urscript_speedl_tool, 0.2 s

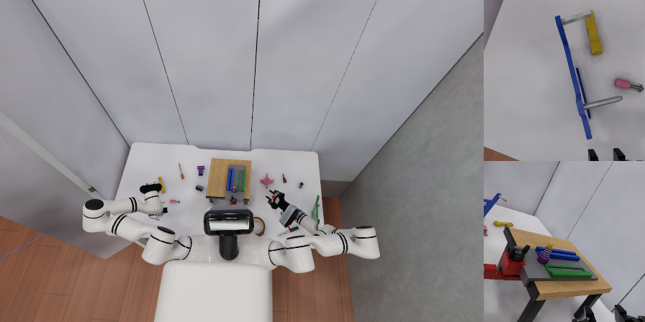R 148 1246 494, -63 35 69, 50 -50 71, 28. L -416 1319 421, -21 97 15, 95 17 25, 21. Camera 1465, 0 88 48, 100 0 0

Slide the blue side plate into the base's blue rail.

speedl(in_tool([0.000, 0.000, 0.000, 0.00, 0.00, 0.00]), a=5) # right
rq_move(127) # right
speedl(in_tool([0.007, -0.013, 0.021, -0.43, 0.20, -0.74]), a=5) # left
rq_move(151) # left
